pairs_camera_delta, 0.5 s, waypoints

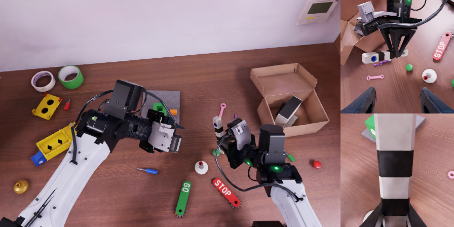R 166 91 826, -56 -23 79, 79 -45 42, 20. L 19 60 693, 83 21 52, -26 97 1, 42. Camera 919, -2 -47 -88

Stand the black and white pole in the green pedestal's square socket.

R: position x=-72 y=-11 z=-54 rotation rx=+33.5 ry=-8.6 rz=-32.0 grip=-20 | L: position x=-1 y=+2 z=+1 rotation rx=-0.6 ry=+0.1 rz=+0.0 grip=-1
